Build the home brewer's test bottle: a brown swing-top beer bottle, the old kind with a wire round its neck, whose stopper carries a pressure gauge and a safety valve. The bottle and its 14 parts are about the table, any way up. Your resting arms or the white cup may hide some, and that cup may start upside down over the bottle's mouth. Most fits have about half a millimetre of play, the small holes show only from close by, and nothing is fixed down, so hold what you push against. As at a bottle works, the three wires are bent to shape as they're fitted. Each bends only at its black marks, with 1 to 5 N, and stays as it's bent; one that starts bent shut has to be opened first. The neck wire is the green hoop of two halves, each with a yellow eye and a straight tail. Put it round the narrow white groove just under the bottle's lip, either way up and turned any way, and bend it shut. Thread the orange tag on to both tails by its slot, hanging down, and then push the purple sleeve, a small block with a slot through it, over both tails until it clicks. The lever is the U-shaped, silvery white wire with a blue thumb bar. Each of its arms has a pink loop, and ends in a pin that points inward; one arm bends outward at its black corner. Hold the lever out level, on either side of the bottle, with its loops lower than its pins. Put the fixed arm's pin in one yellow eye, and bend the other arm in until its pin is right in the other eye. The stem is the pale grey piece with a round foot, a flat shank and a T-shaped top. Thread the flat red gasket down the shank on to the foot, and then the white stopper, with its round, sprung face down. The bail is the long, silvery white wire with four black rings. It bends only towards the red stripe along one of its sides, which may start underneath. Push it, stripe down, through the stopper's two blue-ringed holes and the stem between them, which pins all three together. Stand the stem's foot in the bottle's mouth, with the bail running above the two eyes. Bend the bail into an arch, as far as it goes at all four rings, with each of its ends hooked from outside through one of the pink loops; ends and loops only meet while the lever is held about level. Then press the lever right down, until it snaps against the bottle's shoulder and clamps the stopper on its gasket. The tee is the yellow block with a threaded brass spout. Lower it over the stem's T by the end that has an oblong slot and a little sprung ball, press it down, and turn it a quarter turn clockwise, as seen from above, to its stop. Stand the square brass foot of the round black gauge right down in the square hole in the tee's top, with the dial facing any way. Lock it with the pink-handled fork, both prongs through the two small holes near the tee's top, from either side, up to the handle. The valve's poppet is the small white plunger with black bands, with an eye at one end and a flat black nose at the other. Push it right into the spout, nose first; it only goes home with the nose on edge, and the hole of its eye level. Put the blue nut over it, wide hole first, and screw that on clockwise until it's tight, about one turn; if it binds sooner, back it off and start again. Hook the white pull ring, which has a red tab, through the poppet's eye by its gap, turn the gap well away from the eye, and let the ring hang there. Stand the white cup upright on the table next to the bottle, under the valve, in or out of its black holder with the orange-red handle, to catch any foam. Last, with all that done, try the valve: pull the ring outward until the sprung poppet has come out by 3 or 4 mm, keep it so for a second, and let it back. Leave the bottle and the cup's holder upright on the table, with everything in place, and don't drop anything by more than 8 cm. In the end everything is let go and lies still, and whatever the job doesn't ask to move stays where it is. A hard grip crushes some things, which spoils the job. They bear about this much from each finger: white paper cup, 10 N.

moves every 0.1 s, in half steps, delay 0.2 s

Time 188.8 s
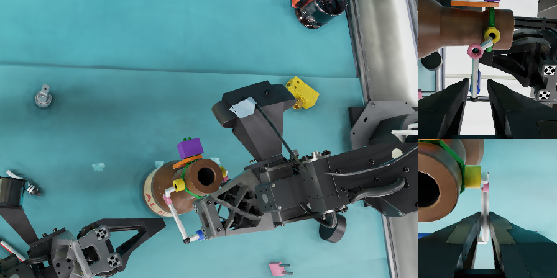C565 R566646267503600502593496536004 L542644261589496546494400502015

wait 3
L506500503
L511502507
L517500510502500500500
L523498515
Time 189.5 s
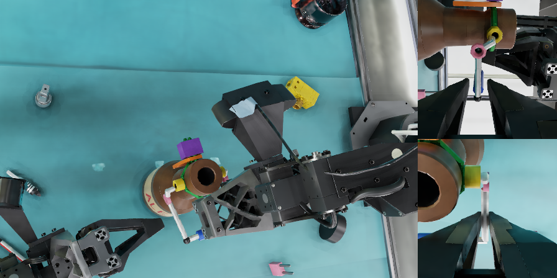C565 R566646267503600502593496536004 L542645261589496545495400501015

L523496513
L523496513
L519496508
L519494510
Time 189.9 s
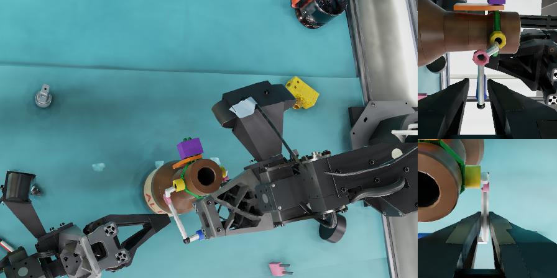C565 R566646267503600502593496536004 L544645263589496545496400499015

L521494510
L519494508
L513494507
L508494503
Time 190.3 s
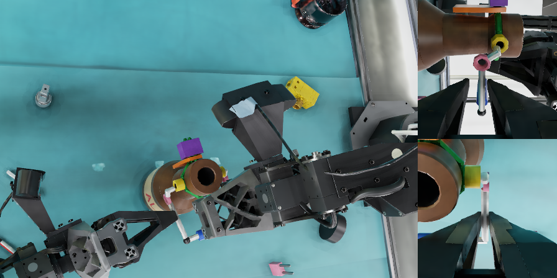C565 R566646267503600502593496536004 L547645264589496545496400499015

L508494503
L508494503
L508494503
L506496505
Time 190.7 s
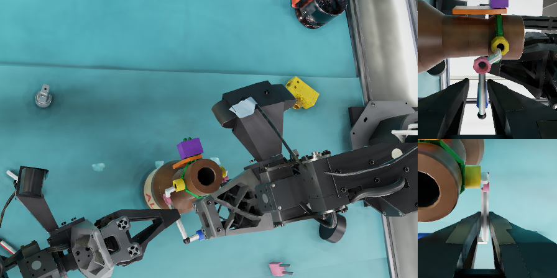C565 R566646267503600502593496536004 L547645264589496545496400499015

L504496502
hold
hold
hold
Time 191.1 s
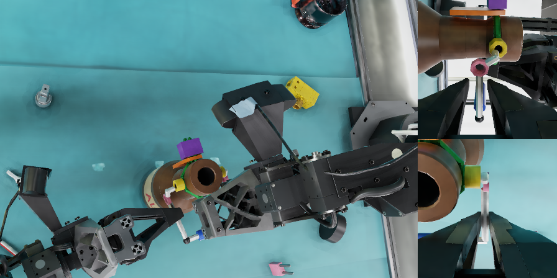C565 R566646267503600502593496536004 L548645265589496546495400500015

hold
L498500500500498500485
L498500500500498500485
hold
hold
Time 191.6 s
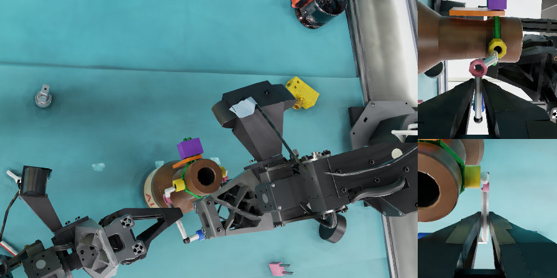C565 R566646267503600502593496536004 L548645265589496546495400500004

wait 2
L498500500500492498497
L496498500500484496497
L494500497500480496497
L492498497502478496497
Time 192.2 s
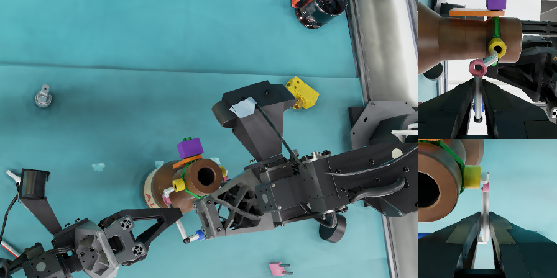C565 R566646267503600502593496536004 L548645265586495550495400499004

L492500497502476496497
L492500499503476494497
L494498497501478494497
L494500497500478496497
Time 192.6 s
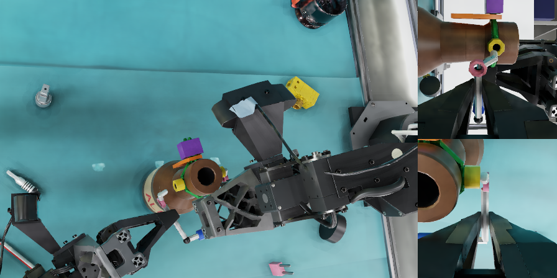C565 R566646267503600502593496536004 L547645264579493561492400498004

L496500498500486498497
L498498498500494500497
hold
hold
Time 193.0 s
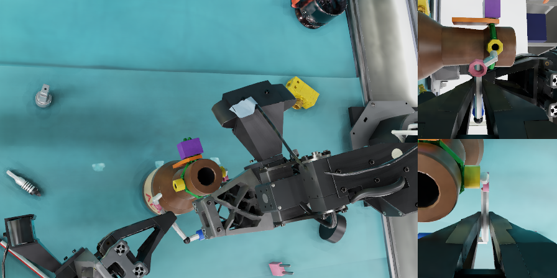C565 R566646267503600502593496536004 L546645264572491569491400497004

hold
L500500500502500500515
L500498500502500500515
L500498500500500500511
hold
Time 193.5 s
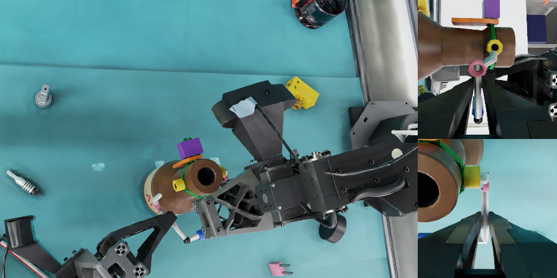C565 R566646267503600502593496536004 L546645264572491569491400496011

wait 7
L482498482
L462496464
L468474460500504500500
L483456472500506500500
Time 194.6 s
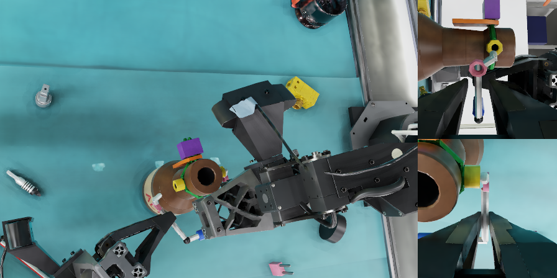C565 R566646267503600502593496536004 L544645263571491570491400497017

L517446470496520498500
L545450459490536499500
L569448419490564501500
L582446390492582503500
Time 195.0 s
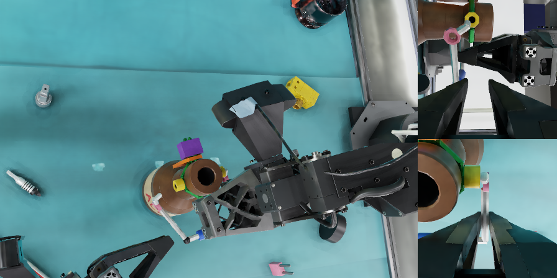C565 R566646267503600502593496536004 L544638255577492563490400499017

L569452367499594510495
L552462351506600517495
L521478359518594522495
L499492379529586525500
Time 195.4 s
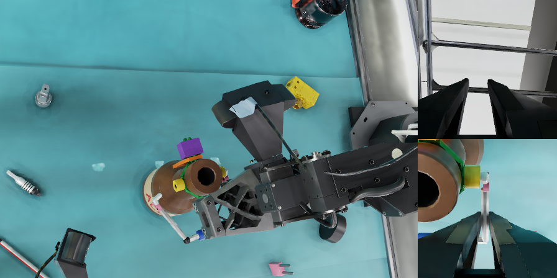C565 R566646267503600502593496536004 L558631234598498518497400507014

L477506415541572531500
L466516442551564532500
L461528492563548531500
L463534530573536530500
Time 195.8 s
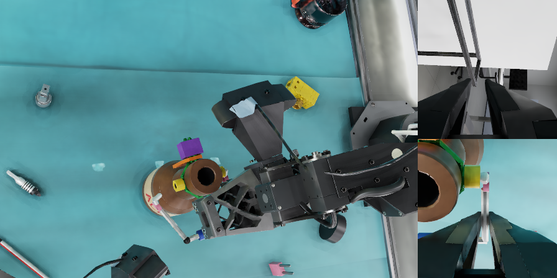C565 R566646267503600502593496536004 L557633213593519468516402486011

L460534568577526528500
L459530586579524529500
L453522616583520531500
L447516637585514533500
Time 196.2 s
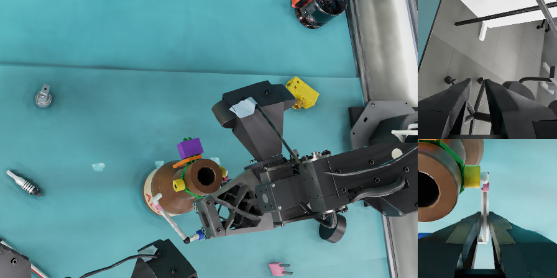C565 R566646267503600502593496536004 L548641217576554464525424440011

L455500658581502529495
L466486669580494523495
L482478649565488513493
L491478622549486507500
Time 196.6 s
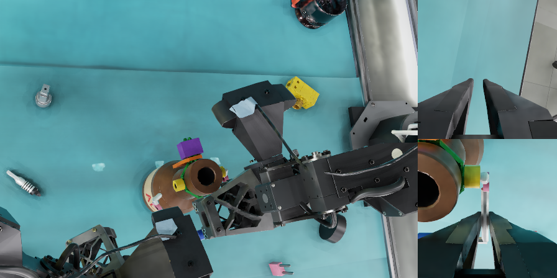C565 R566646267503600502593496536004 L539646240559580493530470409006

L516502578528490501500
L533528550514492500500
L529530527504494498500
L519518514
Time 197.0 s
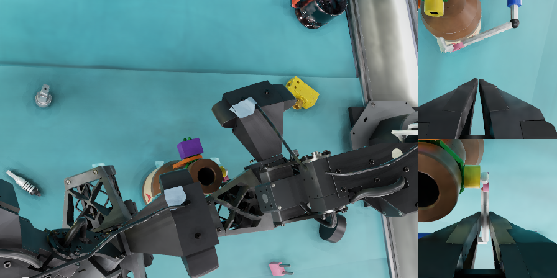C565 R566646267503600502593496536004 L538646260554582520535499406000

L512504505
L508502503
L506502505
L506502505
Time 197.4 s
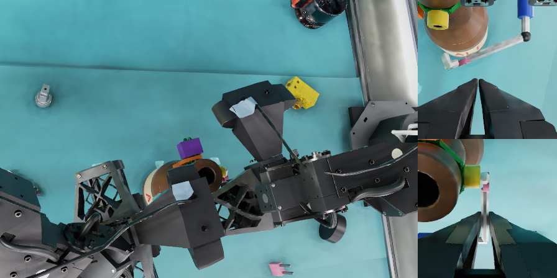C565 R566646267503600502593496536004 L540648261555581520535500406000

L506500505
L504500502
hold
hold
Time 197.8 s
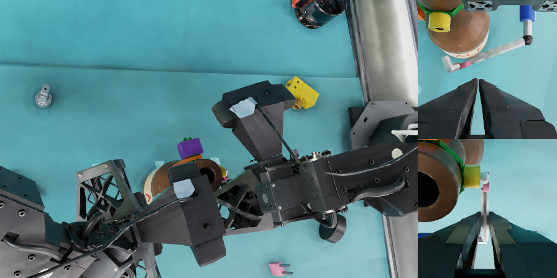C565 R566646267503600502593496536004 L540648261554581521537499407000

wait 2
L506500503
L513500505
L511498507
L510498505
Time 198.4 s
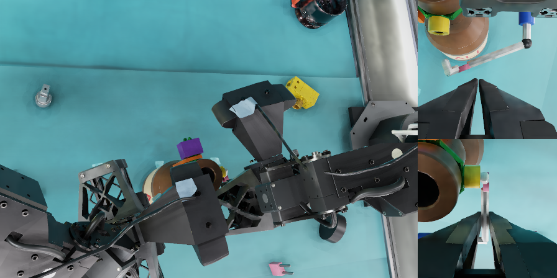C565 R566646267503600502593496536004 L541648261555581521537499407000

L512498503
L510498505
L507496507
L507496509
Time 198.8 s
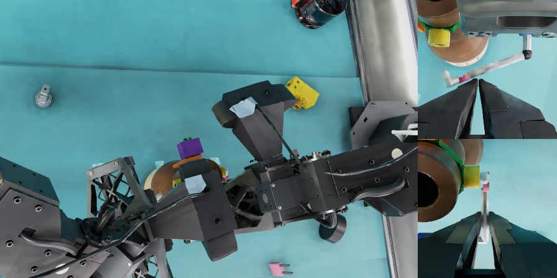C565 R566646267504600502593496536004 L543648262554581521537499407000

L509496511
L509496513
L509496511
L507498509
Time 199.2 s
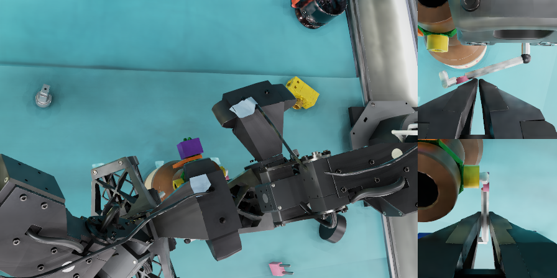C565 R567646267504600502593496536004 L544648262554581520537499407000

L505496509
L503496506
L503496506
L503498506
